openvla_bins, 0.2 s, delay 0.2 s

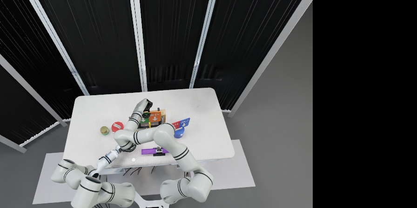R -37 56 1060, 38 48 79, -11 -83 55, 4, tips -13 101 101, -31 108 129, -29 87 77, -41 86 60, -60 81 54. L -130 283 1170, 94 -3 -35, 20 -77 60, 0, tips 13 98 101, 39 103 131, 36 84 80, 49 85 63, 64 81 53. Camera 1233, -1 -55 -83

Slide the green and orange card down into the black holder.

128 128 128 128 128 128 0 128 128 128 128 128 128 128 128 128 128 128 128 128 128 128 126 135 132 141 114 150 0 128 128 128 128 128 128 128 128 128 128 128 128 128 128 128
